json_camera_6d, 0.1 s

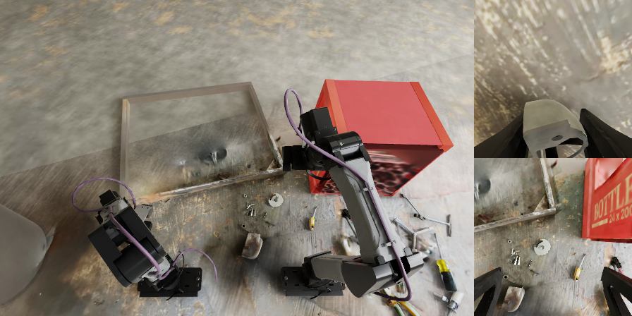R 195 8 749, -1 11 99, 100 -1 1, 90. L -343 281 901, -2 56 83, 99 12 -6, 43. Camera 929, 2 -56 -83
{"right": {"position": [0.195, 0.008, 0.749], "rotation": [-0.007, -0.994, 0.109, 1.000, -0.006, 0.013], "gripper": 0.090}, "left": {"position": [-0.343, 0.281, 0.901], "rotation": [0.134, -0.821, 0.556, 0.991, 0.122, -0.058], "gripper": 0.043}}

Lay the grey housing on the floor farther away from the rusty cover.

{"right": {"position": [0.195, 0.008, 0.749], "rotation": [-0.007, -0.994, 0.109, 1.000, -0.006, 0.013], "gripper": 0.090}, "left": {"position": [-0.340, 0.288, 0.903], "rotation": [0.119, -0.817, 0.564, 0.993, 0.105, -0.058], "gripper": 0.022}}
